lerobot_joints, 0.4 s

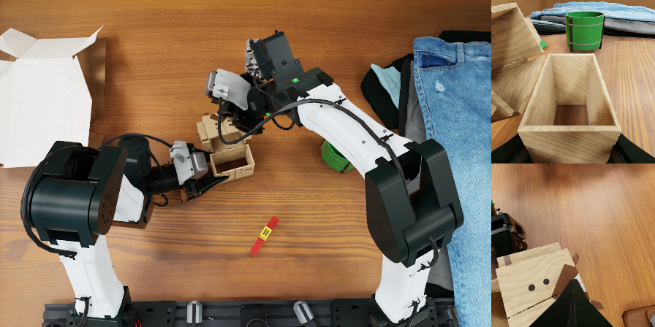R joints 28 117 86 -28 -34 -44, 393 58 113, 13 68 -72, 99 -16 3, 0. L joints -7 120 26 62 65 29, 301 65 40, 27 -94 -22, -96 -27 -2, 46. Camera 29 35 866, 32 -3 -95, -1 -100 2
{"right_j1.pos": 28.3, "right_j2.pos": 116.8, "right_j3.pos": 86.2, "right_j4.pos": -28.5, "right_j5.pos": -33.5, "right_j6.pos": -44.2, "right_grip.pos": 0, "left_j1.pos": -6.7, "left_j2.pos": 119.6, "left_j3.pos": 25.8, "left_j4.pos": 62.1, "left_j5.pos": 64.6, "left_j6.pos": 29.4, "left_grip.pos": 50}

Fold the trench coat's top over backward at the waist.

{"right_j1.pos": 26.7, "right_j2.pos": 123.0, "right_j3.pos": 90.1, "right_j4.pos": -25.2, "right_j5.pos": -35.4, "right_j6.pos": -46.4, "right_grip.pos": 0, "left_j1.pos": -6.7, "left_j2.pos": 119.6, "left_j3.pos": 25.8, "left_j4.pos": 62.2, "left_j5.pos": 64.6, "left_j6.pos": 29.4, "left_grip.pos": 45}
